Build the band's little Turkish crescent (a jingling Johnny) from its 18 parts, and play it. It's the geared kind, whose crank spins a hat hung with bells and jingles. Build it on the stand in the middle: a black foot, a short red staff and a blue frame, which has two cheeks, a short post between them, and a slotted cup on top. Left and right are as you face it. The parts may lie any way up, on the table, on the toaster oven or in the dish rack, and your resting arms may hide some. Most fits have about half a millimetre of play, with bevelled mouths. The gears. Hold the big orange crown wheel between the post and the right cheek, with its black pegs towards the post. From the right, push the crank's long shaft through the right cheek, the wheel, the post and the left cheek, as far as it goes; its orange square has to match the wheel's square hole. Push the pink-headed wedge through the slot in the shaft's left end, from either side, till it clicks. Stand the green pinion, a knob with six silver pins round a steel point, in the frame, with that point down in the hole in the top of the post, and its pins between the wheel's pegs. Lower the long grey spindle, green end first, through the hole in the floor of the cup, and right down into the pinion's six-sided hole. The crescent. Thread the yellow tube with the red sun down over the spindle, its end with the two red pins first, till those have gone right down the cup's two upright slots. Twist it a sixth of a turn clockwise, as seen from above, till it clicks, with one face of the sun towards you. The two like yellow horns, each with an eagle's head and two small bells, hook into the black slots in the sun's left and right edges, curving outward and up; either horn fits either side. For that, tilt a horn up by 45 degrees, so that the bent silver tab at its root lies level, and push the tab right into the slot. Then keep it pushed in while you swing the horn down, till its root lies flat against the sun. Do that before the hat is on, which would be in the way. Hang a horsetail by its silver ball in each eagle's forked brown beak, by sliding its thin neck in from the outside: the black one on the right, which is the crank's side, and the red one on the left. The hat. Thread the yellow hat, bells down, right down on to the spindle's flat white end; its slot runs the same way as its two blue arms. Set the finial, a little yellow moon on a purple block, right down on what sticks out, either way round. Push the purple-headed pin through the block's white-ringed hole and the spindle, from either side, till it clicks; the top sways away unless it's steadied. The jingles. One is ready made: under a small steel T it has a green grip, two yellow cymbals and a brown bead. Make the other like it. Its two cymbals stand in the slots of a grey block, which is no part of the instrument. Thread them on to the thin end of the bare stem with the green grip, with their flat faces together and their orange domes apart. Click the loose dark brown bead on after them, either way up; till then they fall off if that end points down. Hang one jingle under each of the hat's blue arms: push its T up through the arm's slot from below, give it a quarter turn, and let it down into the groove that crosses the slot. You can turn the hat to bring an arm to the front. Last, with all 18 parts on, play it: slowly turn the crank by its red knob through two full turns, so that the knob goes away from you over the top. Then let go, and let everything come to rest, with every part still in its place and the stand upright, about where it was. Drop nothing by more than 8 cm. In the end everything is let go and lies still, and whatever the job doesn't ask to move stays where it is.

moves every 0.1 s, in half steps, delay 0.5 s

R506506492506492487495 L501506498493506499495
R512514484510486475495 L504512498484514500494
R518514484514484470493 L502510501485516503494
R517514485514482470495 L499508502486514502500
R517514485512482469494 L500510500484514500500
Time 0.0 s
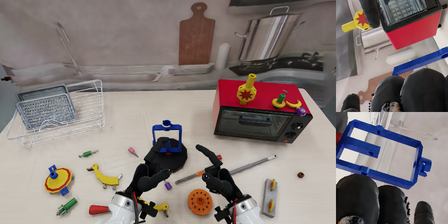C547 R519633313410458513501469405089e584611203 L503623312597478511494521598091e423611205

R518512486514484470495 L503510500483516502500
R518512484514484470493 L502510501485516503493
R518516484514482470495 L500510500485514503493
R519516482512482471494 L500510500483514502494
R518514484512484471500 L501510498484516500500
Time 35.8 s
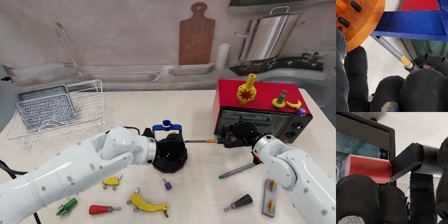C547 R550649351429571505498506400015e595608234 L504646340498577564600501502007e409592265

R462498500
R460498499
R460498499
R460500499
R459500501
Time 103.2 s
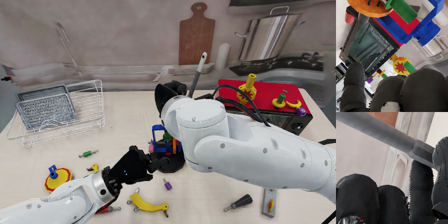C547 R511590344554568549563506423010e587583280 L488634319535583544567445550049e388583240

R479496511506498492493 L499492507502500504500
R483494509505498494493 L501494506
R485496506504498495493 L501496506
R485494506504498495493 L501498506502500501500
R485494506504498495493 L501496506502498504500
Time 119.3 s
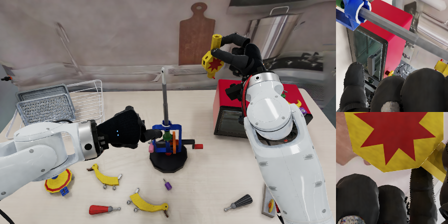C547 R532560368411472537461500408018e573614250 L482604328511586549588468535049e382567245

R460458486503476500490 L496470505504502508500
R460460486501476498490 L495470506502504507500
R452458483501472498490 L495468506502506507500
R461462485501476498490 L497472508503504505500
R461472482501476498490 L498472506503502505500
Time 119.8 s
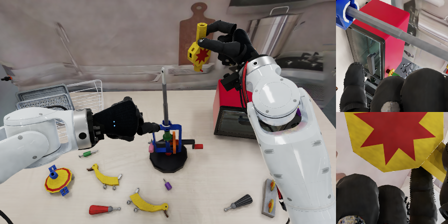C547 R520551363405472515485500401018e575611257 L481598329508586551591473531049e381564246

R459476478501476498490 L496472505502504507500
R462478477500478500490 L498472506502504507500
R478486485500488500490 L499482504
R483492486498490499490 L499486504503502502500
R482494484498488499490 L498486503
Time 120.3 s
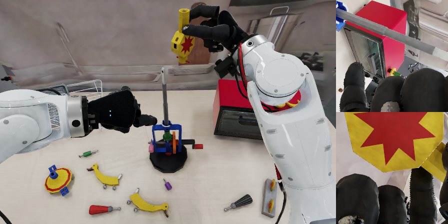C547 R509542359404473493507500400018e574606265 L479592330504586551593478528049e381562247

R483494486500488500490 L499484504500502503500
R486496489500490500490 L500488503
R487496490500492500490 L500490503502500501500
R490496490501492498490 L499492502
R490496490501492498490 L499490502500502503500
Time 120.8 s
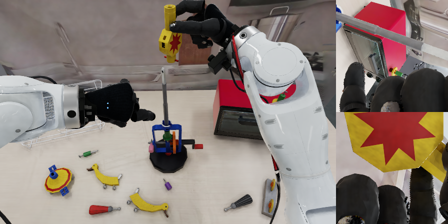C547 R502539354406473480521499402018e573604268 L478587331502585553595482526049e382561249

R489496491498494499490 L499490502
R491496493498494499490 L500490503
R494496495 L502496501
hold
hold
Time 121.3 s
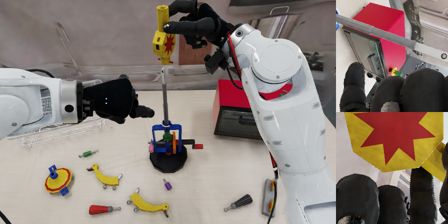C547 R499539352407474473528499404018e573603270 L478585331501585553595483525049e382561250

hold
hold
hold
hold
R502506501502502501490
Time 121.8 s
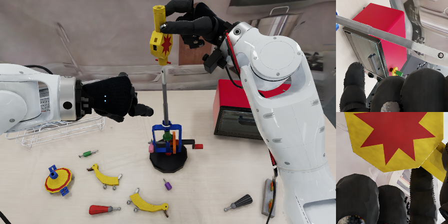C547 R498538351408474470531498405018e573603270 L478584331501585553596484525049e382560250

R503512502500504503490
R503518502
R503518502500504500490
R503516502
R502516501
R502518501
R502520501
R502516501
R500514503
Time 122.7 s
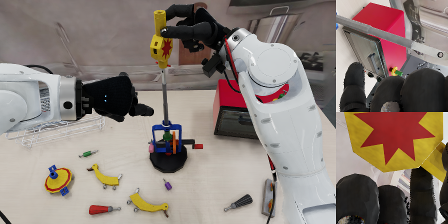C547 R498541351408473472529499404018e572604269 L478584331501585553596484524049e382560250

R500516503
R502518501
R502516501
R503510502
R503506502
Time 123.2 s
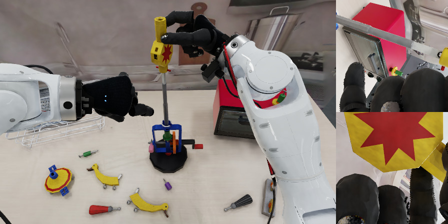C547 R498544351408473472529499404018e573605267 L478584331501585553596484524049e382560250

R502504501
R502504501
R502504501
hold
hold
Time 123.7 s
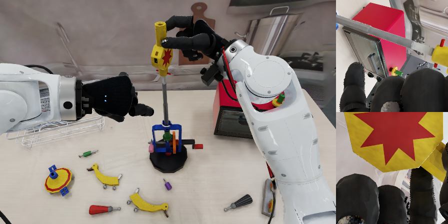C547 R498547351408473472529499404018e573606266 L478584331501585553596484524049e382560250

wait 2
R500522500
R500546500
R499562502
R499562502
R500560500497500500490
R500560500
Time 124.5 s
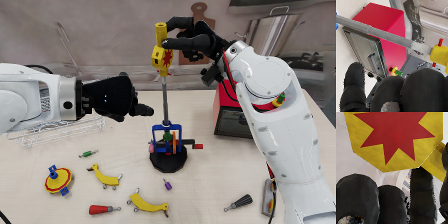C547 R498548351408474472529499404018e573607265 L478584331501585553596484524049e382560250

R500554500
R499550502
R499548502
R499548502
R500546500
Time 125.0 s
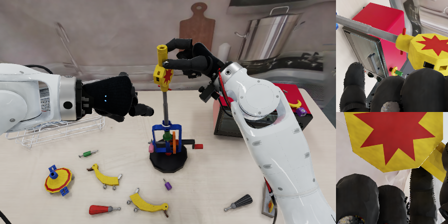C547 R498562351408473472529499404018e573610259 L478584331501585553596484524049e382560250

R500548500
R499552502
R499556502
R499554502
R499548502
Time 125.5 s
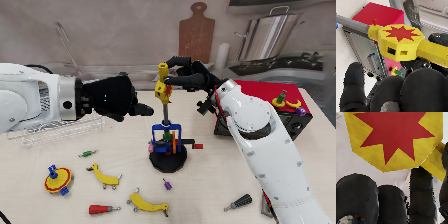C547 R498573351408473473529499404018e573612255 L478584331501585553596484524049e382560250

R500538500
R498522499
R497518500
R497518500
R499520502
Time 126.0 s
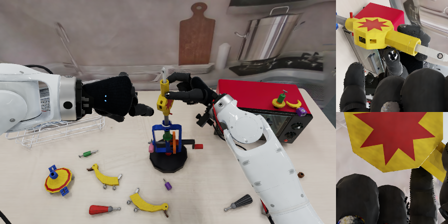C547 R498586351408474473529499404018e573614252 L478584331501585553596484524049e382560250

R500516500
R500514500
R498516499
R497516500
R497512500
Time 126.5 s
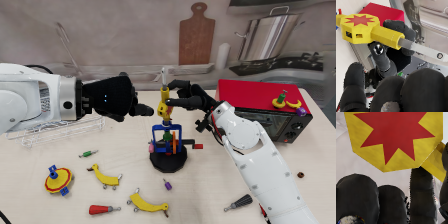C547 R498592351408473473529499404018e572614251 L478584331501585553596484524049e382560250

R499504502
hold
hold
hold
hold
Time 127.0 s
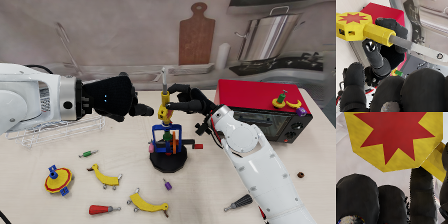C547 R498595351408473473529499404018e572614250 L478584331501585553596484524049e382560250

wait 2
R500500500
R500502500
R500504500499502502490
R500506500
R498514499
R500516500
R500520500
R500518500
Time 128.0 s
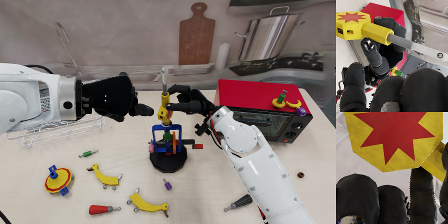C547 R498595351408473473528499404018e572615250 L478584331501585553596484524049e382560250

R498520499
R500516500
R500512500
R500514500
R500512500
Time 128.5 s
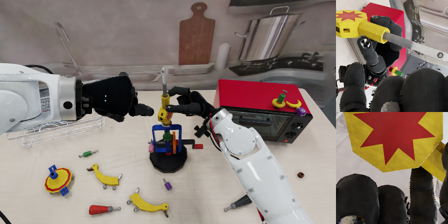C547 R498598351408472473528499404018e571615250 L478584331501585553596484524049e382560250

R500506500
hold
hold
R498504499
hold
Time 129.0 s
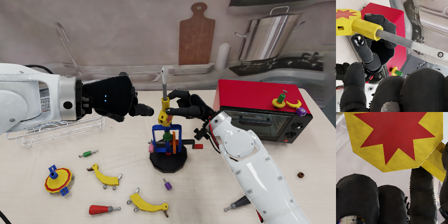C547 R498601351408472473528498404018e571615249 L478584331501585553596484524049e382560250

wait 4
R500502497498516499490
R500502497500532500490
R501502496499538502490
R501502496499536502490
R502502494499536502490
R502502494499538502490
R501500496499538502490
R501500496499536502490
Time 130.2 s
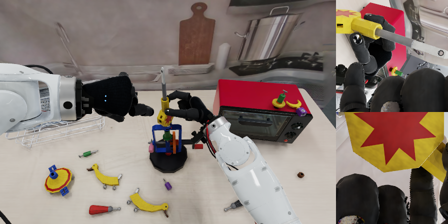C547 R498601351404473491509499400018e567618242 L478584331501585553596484524049e382560250

R501502496499536502490
R500502497499536502490
R500502497499536502490
R500502497499536502490
R498502499499536502490
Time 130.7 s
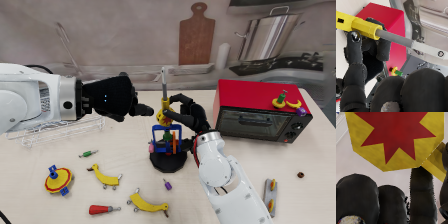C547 R498601351407472524475499403018e558620230 L478584331501585553596484524049e382560250

R498502499499538502490
R498502499499538502490
R498502499499536502490
R497502500499520502490e480494509
R500500500500500500490
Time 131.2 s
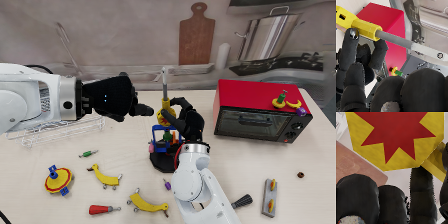C547 R499601350419472551447499415018e546620224 L478584331501585553596484524049e382560250

R500500500500500500490
R507500511
R507500511
R511500521
R511500519
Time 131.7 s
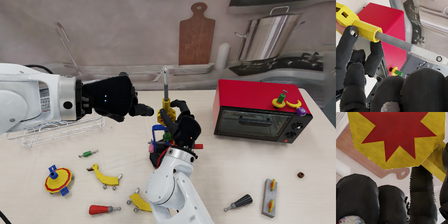C547 R498601349433473569429501430018e537618223 L478584331501585553596484524049e382560250

R513500510
R511502506
R511502506
R511502506499502502522
R511502506499502502522
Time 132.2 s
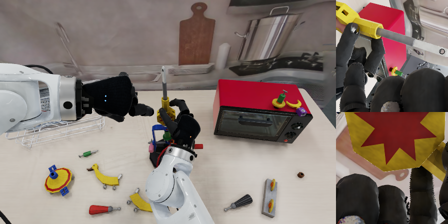C547 R498601351433472569429500430018e536618224 L478584331501585553596484524049e382560250

R511502506500502500515
R506498505
R505496504
R503498502
hold
hold
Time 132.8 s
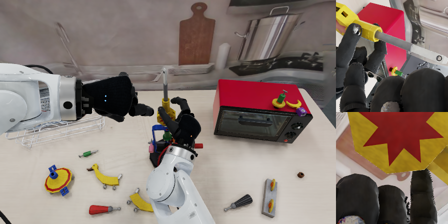C547 R499602351433473569428499430033e536618224 L478584331501585553596484524049e382560250

hold
hold
hold
R514504486500496500500 L486524492495492496500
R527510473500490500500 L470548484488484493500
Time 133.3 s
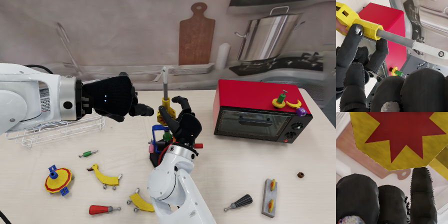C547 R500601352433472569428500431034e537618224 L478584331501585553596484524049e382560249

R524512476499492502500 L472548483488488496500
R524512473500486500500 L472548483488488493500
R527512465500476500500 L466554481485482490500
R528514474498482499500e561504477 L472548483487486494500
R518506484498488499500e543502488 L475546483489488494500
R508504483500488500500 L469554481486484492500
R507504488500492500500 L474548482487486494500
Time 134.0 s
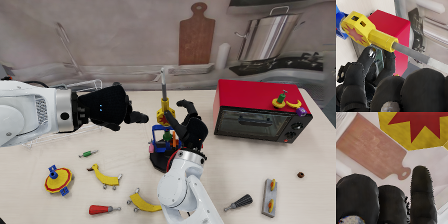C547 R504603347428471563434500425034e544619220 L473592329501588547592481535049e380559243

R504504495 L474546482488486493500
L466554481485484490500
L471548482487488494500
L471546485489486494500
L466554481487482490500
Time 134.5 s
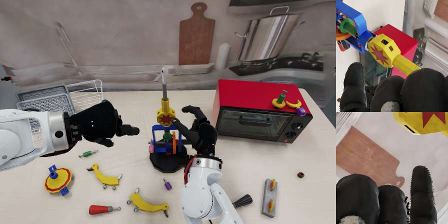C547 R509605343421472555443500418034e554620216 L466603326501593538585480548049e377557237

L471550482487486494500
L470548484487486494500
L464554484485482490500
L470548484487486494500
L470546484489486494500
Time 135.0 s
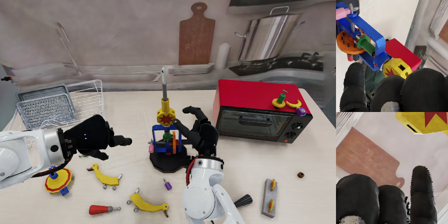C547 R509605343421472554444499417034e555620215 L459614322504596529577479560049e377554232

L465554483486484492500
L468550482487488494500
L470546484488486493500
L465554483485482490500
L471548482487486494500
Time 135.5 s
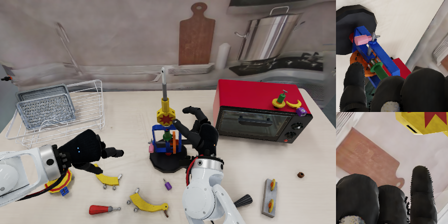C547 R509605343421472554444499417034e555620215 L452626318509598518566480573049e376554230

L472546483489486494495
L468552482486482492495
L471548482487486494500
L474544485489488494500
L473544486489486491500
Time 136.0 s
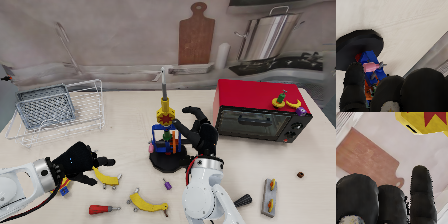C547 R509605343421472554444499417034e555620215 L443638314514599508554486583049e376554229

L471546482489486494500
L483528489494492498500
L487522490494494498500
L486522492494494495500
L485524490492494497500
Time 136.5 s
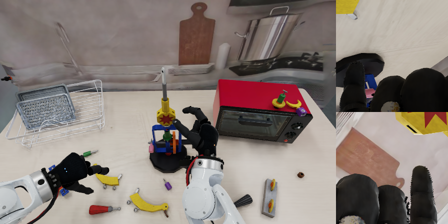C547 R509605342421472554444499417034e555620215 L438648311520598501544490590046e376556229

L489520491494494498500
L492516494496496499500
L492516494496496499500
L492514494
L492514491497496498500
